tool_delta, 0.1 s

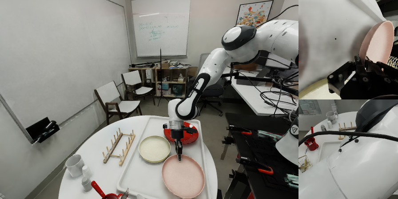R 126 622 464, -1 80 -59, -1 -59 -80, 12. Camera 670, -3 44 90, 100 7 0

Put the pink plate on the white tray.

R499486514500501503488
